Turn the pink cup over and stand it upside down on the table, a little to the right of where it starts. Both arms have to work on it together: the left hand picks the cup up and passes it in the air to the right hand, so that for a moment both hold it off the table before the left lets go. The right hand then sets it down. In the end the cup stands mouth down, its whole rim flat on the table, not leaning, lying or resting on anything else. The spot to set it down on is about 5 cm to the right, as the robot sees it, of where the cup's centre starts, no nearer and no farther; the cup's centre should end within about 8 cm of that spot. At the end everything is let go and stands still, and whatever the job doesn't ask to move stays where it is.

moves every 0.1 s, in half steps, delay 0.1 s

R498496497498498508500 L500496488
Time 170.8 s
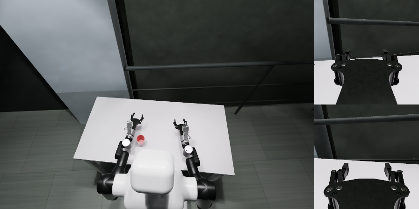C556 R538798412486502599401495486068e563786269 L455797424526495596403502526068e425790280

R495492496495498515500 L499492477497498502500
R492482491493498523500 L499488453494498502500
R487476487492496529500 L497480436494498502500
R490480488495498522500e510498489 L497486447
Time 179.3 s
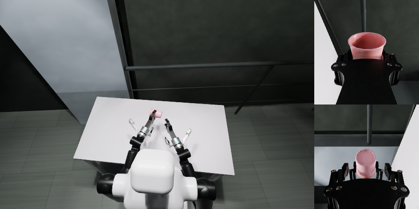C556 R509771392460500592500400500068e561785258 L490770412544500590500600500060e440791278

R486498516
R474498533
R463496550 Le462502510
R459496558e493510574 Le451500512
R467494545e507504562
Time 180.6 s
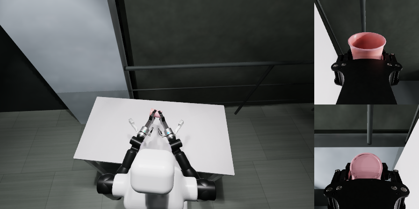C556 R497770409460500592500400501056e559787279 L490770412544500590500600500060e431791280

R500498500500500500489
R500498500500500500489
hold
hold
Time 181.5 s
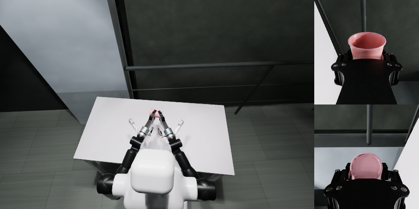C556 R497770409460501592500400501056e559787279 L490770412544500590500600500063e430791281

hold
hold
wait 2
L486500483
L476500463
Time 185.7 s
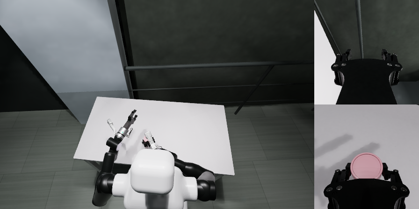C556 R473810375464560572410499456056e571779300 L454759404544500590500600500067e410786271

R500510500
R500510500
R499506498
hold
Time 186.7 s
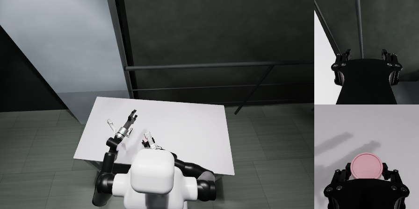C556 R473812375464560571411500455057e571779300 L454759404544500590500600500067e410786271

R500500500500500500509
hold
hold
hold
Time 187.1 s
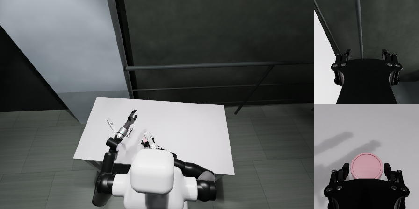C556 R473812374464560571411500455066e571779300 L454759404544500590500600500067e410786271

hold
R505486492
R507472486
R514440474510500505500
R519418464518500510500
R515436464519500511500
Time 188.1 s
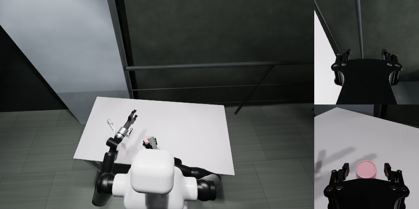C556 R477796367460545580411500455066e580777295 L454759404544500590500600500067e410786271

hold
hold
hold
hold
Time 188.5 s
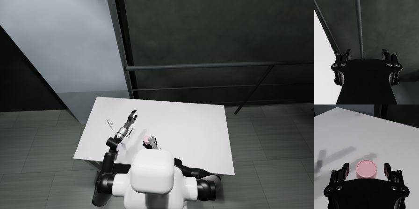C556 R477796367460545580411500455066e579778294 L454759404544500590500600500067e410786271

hold
hold
hold
hold
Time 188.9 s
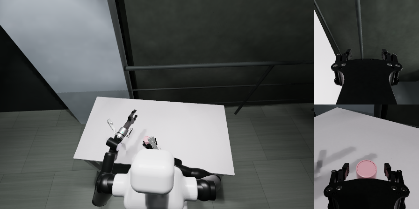C556 R477796367460545580411500455066e579778294 L454759404544500590500600500067e410786271

hold
hold
hold
hold
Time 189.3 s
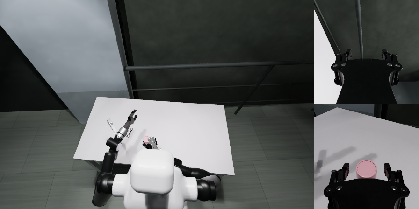C556 R477796367460545580411500455066e579778294 L454759404544500590500600500067e410786271

hold
hold
hold
hold
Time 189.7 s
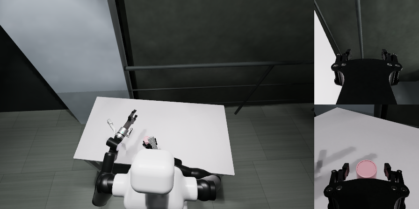C556 R477796367460545580411500455066e579778294 L454759404544500590500600500067e410786271

done
